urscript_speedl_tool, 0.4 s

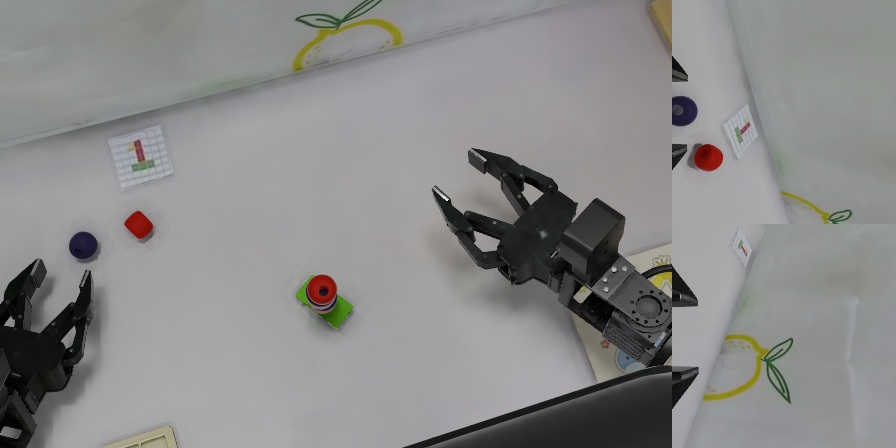R 123 804 202, -70 26 67, 69 0 72, 46. L -288 876 113, 21 38 90, 97 1 -23, 46. Camera 928, 0 98 19, 100 0 0

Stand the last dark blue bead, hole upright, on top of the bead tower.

speedl(in_tool([0.000, 0.000, 0.000, 0.00, 0.00, 0.00]), a=5) # right
rq_move(144) # right
speedl(in_tool([0.002, 0.001, 0.013, 0.00, 0.00, 0.00]), a=5) # left
rq_move(144) # left
